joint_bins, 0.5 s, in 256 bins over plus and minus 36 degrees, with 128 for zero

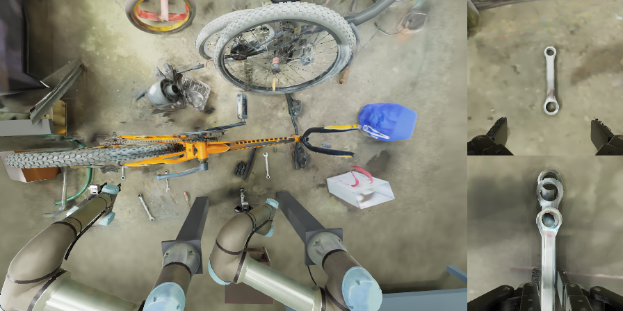R joints 159 17 109 -217 -90 -109, -28 1 44, 0 0 -100, -4 -100 0, 22. L joints 153 2 78 -176 -103 -110, 215 883 100, 24 -3 -97, -12 -99 0, 88. Camera 517 76 1243, -13 -2 -99, -6 -100 3

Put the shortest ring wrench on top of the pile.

118 110 152 123 128 120 255 128 128 128 128 128 128 255
